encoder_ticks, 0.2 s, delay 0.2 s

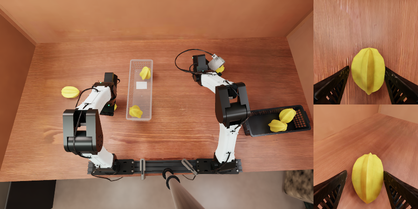R joints 10 129 81 -7 47 46, 516 -290 43, 50 -66 -56, -79 -61 1, 77. L joints -1 105 61 -47 -20 -89, 302 304 37, -1 35 -94, 100 -3 -2, 77. Camera 30 25 896, 31 1 -95, -1 -100 -2
2162,3520,2971,1966,2584,2568,77,2037,3241,2742,1508,1823,1039,77

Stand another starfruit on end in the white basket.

2158,3501,2975,1934,2572,2555,55,2048,3227,2750,1499,1825,1074,54
